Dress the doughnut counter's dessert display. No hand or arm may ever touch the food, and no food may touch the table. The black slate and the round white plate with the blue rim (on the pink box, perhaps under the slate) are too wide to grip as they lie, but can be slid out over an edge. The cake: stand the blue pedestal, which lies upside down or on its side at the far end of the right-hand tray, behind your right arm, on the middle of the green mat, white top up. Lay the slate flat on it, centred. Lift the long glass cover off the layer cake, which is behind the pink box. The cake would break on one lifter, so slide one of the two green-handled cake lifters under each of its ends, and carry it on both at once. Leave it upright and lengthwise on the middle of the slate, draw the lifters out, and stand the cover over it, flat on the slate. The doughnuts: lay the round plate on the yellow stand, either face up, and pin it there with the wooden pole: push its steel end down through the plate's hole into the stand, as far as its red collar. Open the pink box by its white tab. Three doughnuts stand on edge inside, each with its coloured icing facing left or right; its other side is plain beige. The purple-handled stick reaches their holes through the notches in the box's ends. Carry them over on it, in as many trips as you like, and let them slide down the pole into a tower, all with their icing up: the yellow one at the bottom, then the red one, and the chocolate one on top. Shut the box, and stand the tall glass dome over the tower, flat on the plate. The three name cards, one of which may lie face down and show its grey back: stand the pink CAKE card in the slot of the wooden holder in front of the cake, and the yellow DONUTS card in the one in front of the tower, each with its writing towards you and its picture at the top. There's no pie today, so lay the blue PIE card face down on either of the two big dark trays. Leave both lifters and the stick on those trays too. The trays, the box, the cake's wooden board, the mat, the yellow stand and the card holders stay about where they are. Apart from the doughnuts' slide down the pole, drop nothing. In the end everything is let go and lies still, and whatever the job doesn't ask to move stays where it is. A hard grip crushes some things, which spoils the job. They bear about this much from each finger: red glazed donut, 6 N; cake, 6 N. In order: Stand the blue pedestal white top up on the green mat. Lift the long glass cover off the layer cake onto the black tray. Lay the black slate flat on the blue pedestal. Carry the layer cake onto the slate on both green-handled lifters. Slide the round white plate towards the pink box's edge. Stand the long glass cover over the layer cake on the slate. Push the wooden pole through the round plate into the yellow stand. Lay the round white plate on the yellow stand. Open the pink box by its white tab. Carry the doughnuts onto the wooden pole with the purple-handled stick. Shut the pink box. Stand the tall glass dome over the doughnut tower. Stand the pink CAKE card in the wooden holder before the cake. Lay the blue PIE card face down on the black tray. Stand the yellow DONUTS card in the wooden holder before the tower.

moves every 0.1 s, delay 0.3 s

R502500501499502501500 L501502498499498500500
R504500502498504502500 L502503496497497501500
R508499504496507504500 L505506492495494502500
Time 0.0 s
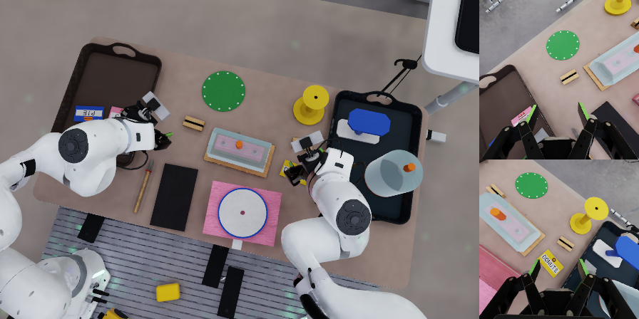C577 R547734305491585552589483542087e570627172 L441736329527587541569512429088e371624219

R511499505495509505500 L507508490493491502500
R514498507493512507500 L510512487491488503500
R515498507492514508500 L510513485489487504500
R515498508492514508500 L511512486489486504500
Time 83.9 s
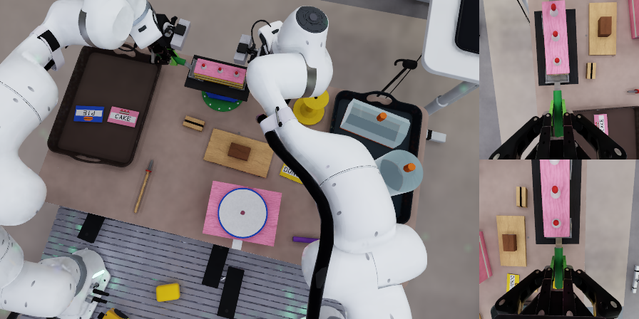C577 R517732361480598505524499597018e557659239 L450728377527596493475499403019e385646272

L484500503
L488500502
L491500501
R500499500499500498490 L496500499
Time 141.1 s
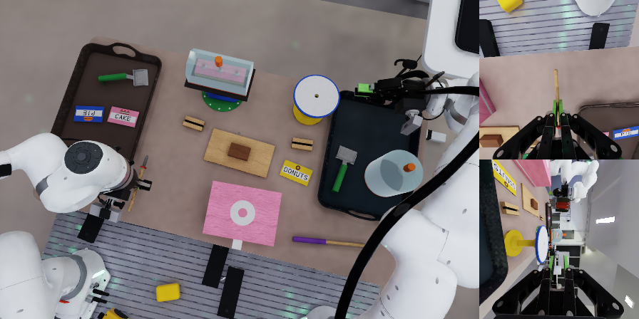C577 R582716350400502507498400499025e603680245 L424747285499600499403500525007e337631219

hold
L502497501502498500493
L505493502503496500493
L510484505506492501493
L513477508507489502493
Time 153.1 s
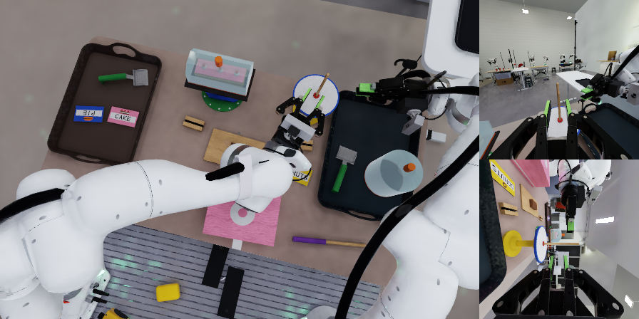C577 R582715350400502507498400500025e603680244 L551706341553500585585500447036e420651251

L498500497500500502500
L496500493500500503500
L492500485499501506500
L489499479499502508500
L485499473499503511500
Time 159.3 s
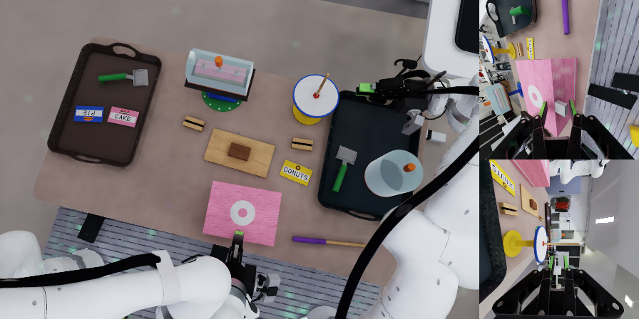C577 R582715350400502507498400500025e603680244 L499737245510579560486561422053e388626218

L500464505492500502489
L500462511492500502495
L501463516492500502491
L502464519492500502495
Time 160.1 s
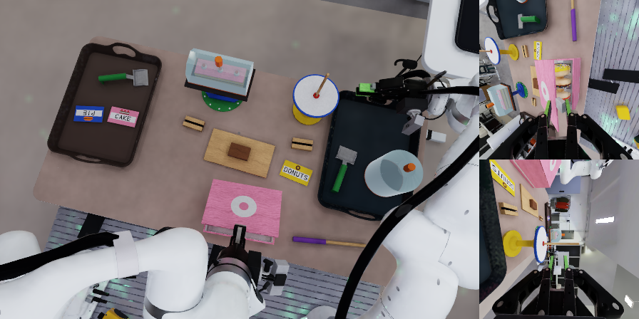C577 R582715350400502507498400500025e603680244 L500712250508590544485544412034e378625217

L507482530492500502495
L507484531493500501500
L506488531493500501500
L506490531493500501500
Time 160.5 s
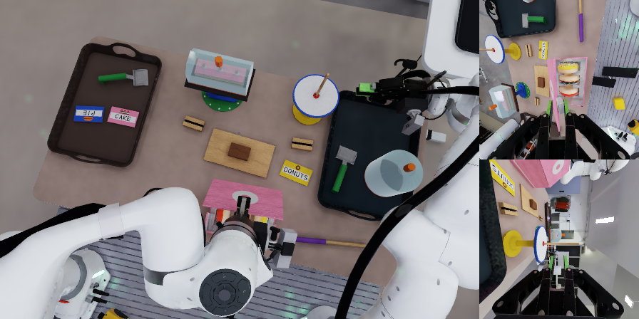C577 R582715350400502507498400500025e603680244 L502701262506594533484533407028e380625220

L506494531493500502500
L507496532493500502500
L506499529494500501505
L506500527494500501505
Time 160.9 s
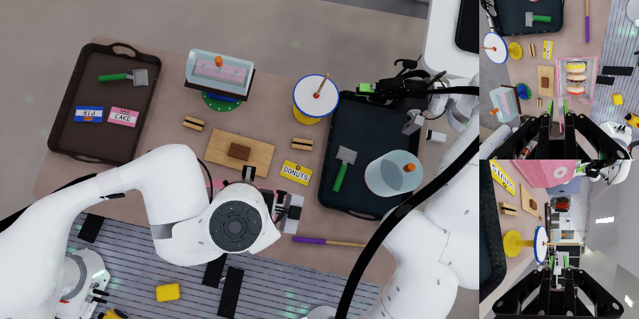C577 R582715350400502507498400500025e603680244 L504697275504597523484523404026e386626224

L505502524495501501506
L506504525495501501500
L504504521496500500500
L503503515496500501500
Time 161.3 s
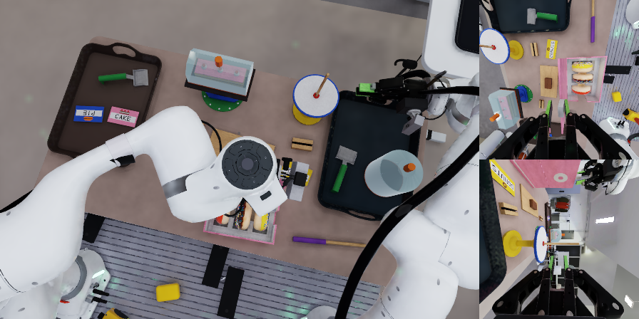C577 R582715350400502507498400500025e603680244 L506697287503599514483514402031e393629230

L501492506
L500484501
L499469499
L498459498
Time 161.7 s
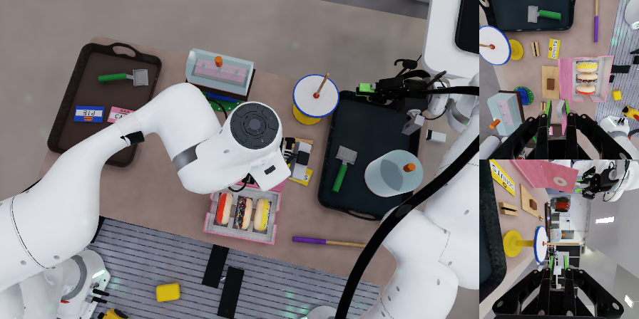C577 R582715350400502507498400500025e603680244 L508698294501600508482508402033e399631234

L499461499
L500470500
L501488502
L500497502
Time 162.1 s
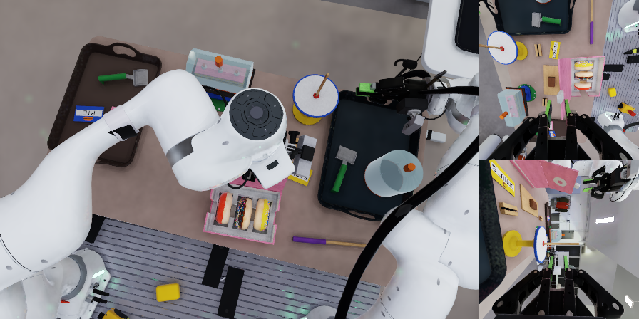C577 R582715350400502507498400500025e603680244 L508685294502600508482508402033e400632234

L499501501
hold
hold
hold
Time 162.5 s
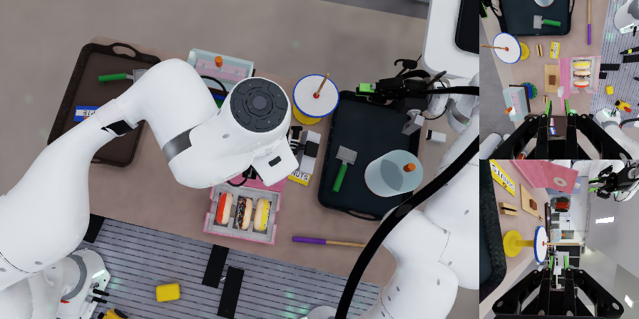C577 R582715350400502507498400500025e603680244 L508680294501600508482508402033e401632235

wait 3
R498499498501499498500 L496500501
R497497495502498497500 L493500502500499499500
R495494488504494494500 L484501504500498499500
R494493483506492492500 L477502505
R492491479508490490500 L471502506500498500500
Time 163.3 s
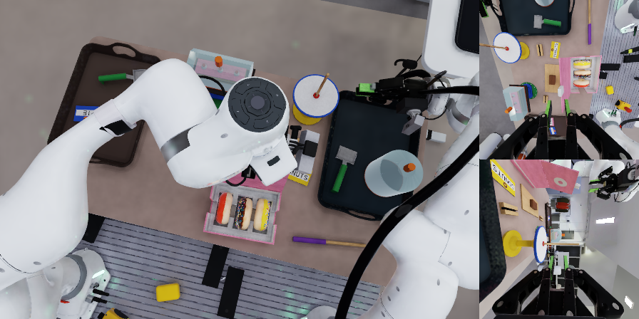C577 R582715349400503506497400499025e602679244 L507680294501600508483508402033e400632235

R491490478509489489500 L469502507501498500500
R490490476509488488500 L467503507501498500500
R491491476509488488500 L467503507500497500500
R491494474509489488500 L467502508
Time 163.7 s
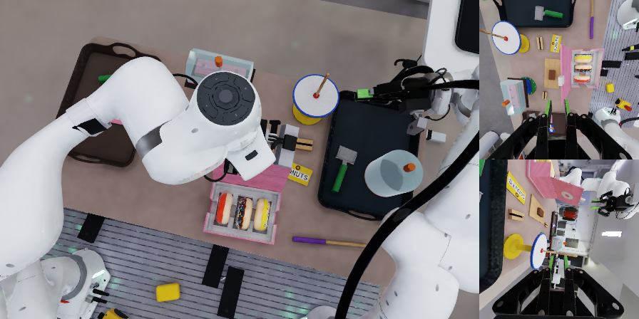C577 R579711342401515495486402487025e600674243 L497680296502600508486508401033e392629232

R491497473509489488500 L468502508500498500500
R491501471510489488504 L468503507501498500500
R491504471510488488500 L468502507501498500500
R491506470509489488505 L467502508501497500500
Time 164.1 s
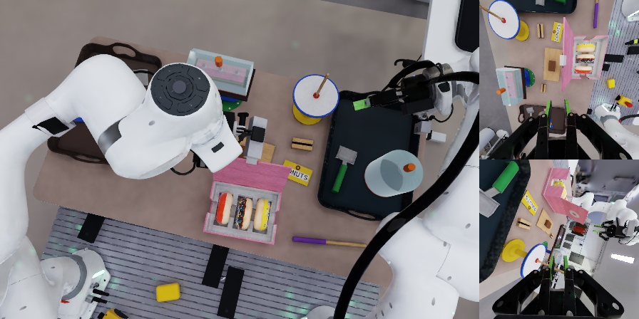C577 R575707332408533482473409470025e594665240 L483681299501600508489508401033e382626228

R491507470509489489500 L467502509
R492507469510489489500 L467503508501498500500
R492507469509489488500 L468502507500497500500
R492506470509489488500 L467502508
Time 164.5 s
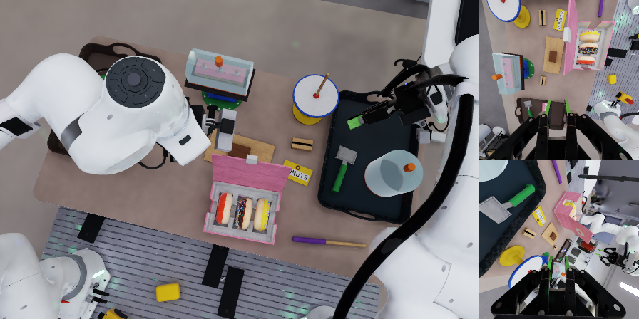C577 R572707321417550473466418454029e587654234 L470681302501600508493508401033e374625224

R491506470510489488500 L467501508501498501500
R492508470509489489500 L467502508
R492509469509490489500 L468501507501498500500
R492511470508491490500 L467502508500497500500
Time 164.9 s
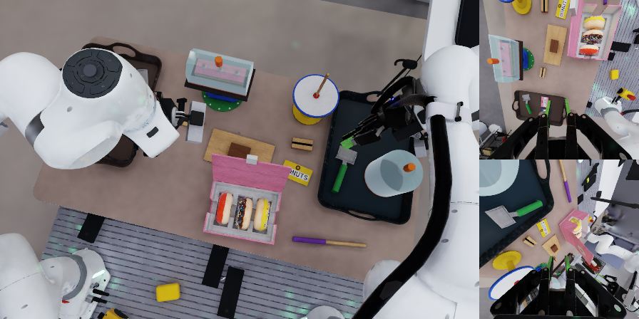C577 R568709307434568469462434435030e579641219 L455682306501600508497508400033e364625220

R492513470508491490500 L467502509
R493514471508491491500 L468501508501498501500
R493516472507492491500 L467501508501497501500
R493516471507493492500 L466501507501497500500
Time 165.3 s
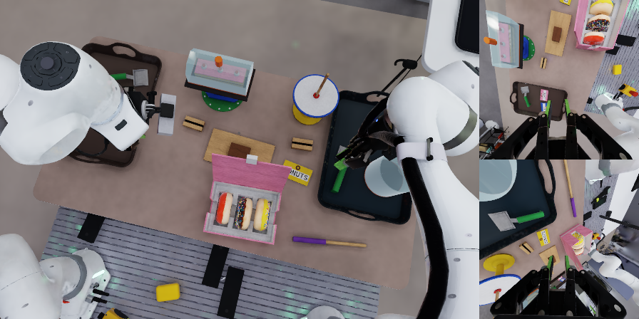C577 R564713294450581469464449422030e575632202 L441683309501600508500508400033e357625216

R493515471507492492500 L466502507
R493514471507492491505 L467501508500498501500
R493515472507492491505 L468501508500497501500
R493515472508492491500 L467501508
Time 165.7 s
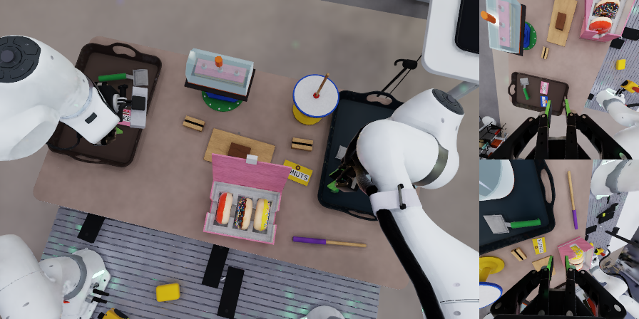C577 R561719282464589473469461413030e574628186 L427684312501600508504508400033e352627212

R493515472508493492500 L466501507501498500500
R493515472507493492500 L466501508501497501500
R493516473506493492500 L467501509
R493518475506494493500 L468501508500498501500
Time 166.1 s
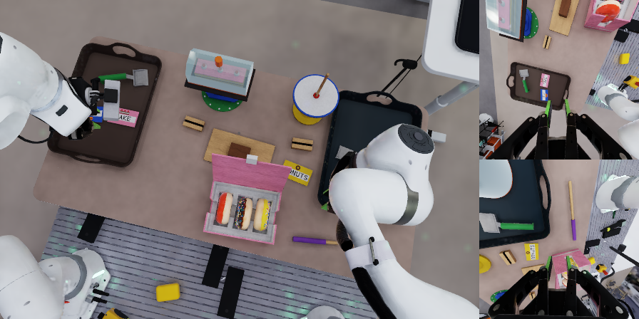C577 R558725270479595479477474406036e575628169 L413685315500600508508508401033e348628209

R493519476505495494500 L466501507500497500500
R494521477505496495500 L466500507
R494521478504496495500 L466501508501498501500
R496512487503498497500 L481500505
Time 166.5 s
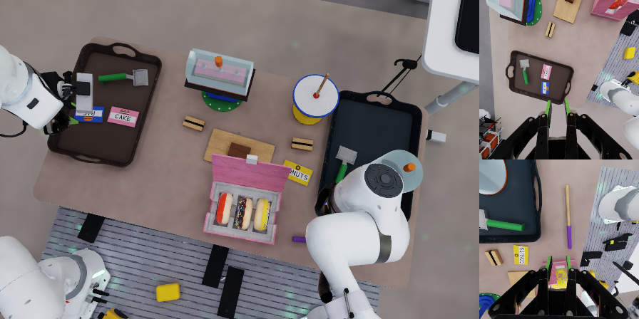C577 R555731260489598485484484403036e576629156 L401685318500600508511508401033e345630206

R497511491502499498500 L483500504500499501500
R498512493502498498500 L482500505500498501500
R497516490502497497500 L477500506
R498508494 L487499504
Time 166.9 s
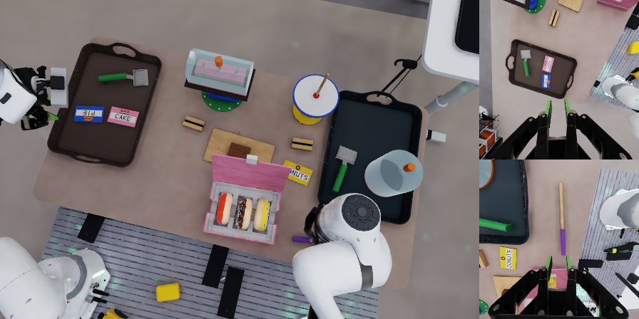C577 R552739250496599490488490401036e577633146 L388686320500600508514508401033e342631204

R499505497 L492498502
R499507499 L490499503501499501500
R499509498 L488499503
R498508499501499499500 L490499503
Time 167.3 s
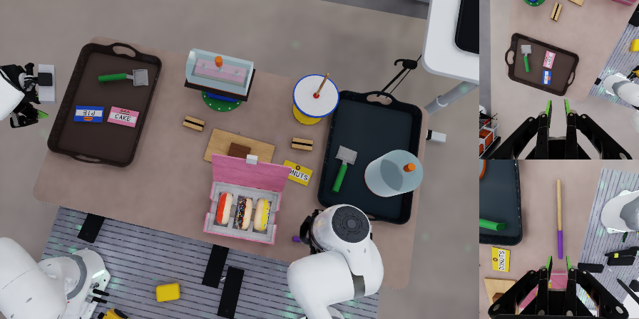C577 R552744247499600492491492401036e577634144 L382686321500600508515508401033e342631203

R498506499 L492499502
R499504500 L494499502
R500504501 L493499502500499501500
R500505501 L492499502
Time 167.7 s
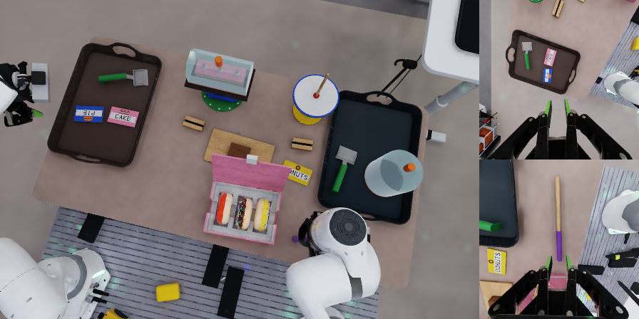C577 R551747246499600493492493401036e577633144 L378686322500600508516508402033e341631203

R500506501 L492499502
R500503502 L495498502
L498498501
L499498501
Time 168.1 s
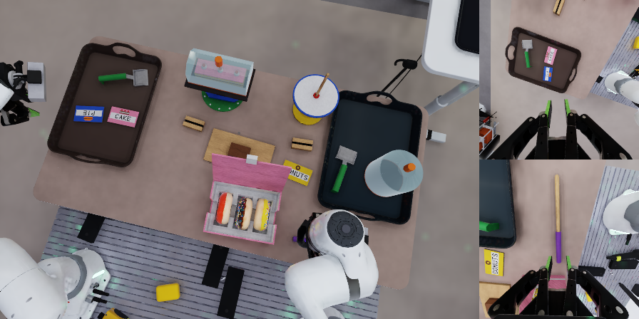C577 R551749245500600493492493401036e577633144 L376687323500600508517508402033e341631202

L499499501
L499499501
hold
hold
hold
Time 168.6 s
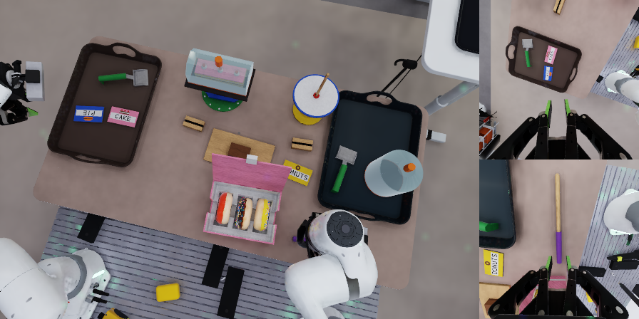C577 R551749246500600493492493401036e576633145 L375687323499600508517508402033e341631202

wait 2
R500503500
R500507499
R500514499
R499518499
R499520500
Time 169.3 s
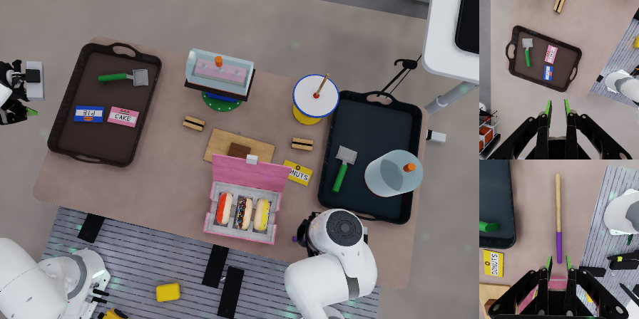C577 R551750246500600493492493401036e576633146 L375686323499600508517508402033e341631203

R499520500
R499515500
R499511499
R499506499
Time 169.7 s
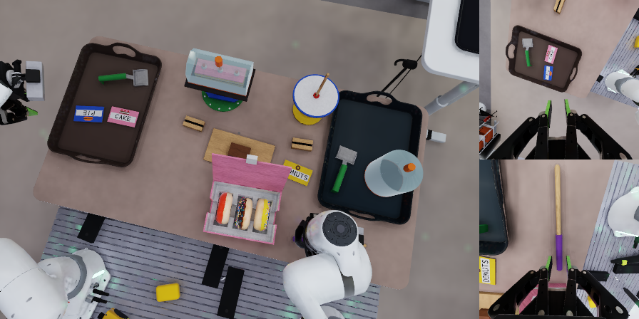C577 R551756245500600493492493401036e575631150 L375686323499600508517508402033e341631203

R499505499
R499502500
hold
R499500500500500501464
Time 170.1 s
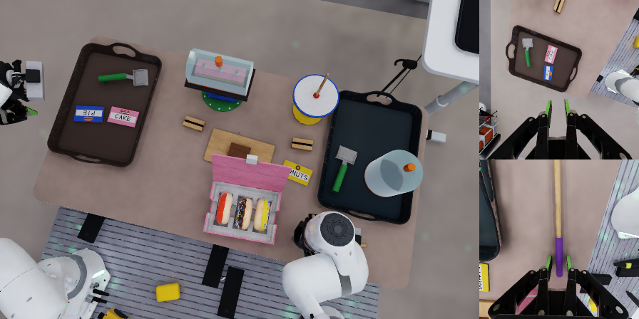C577 R551761245500600493492493401036e574630154 L375686323499600508517508402033e341631203

R499500500500500501464
R499500500500500500468
R499500500500500500477
R499500500500500500484
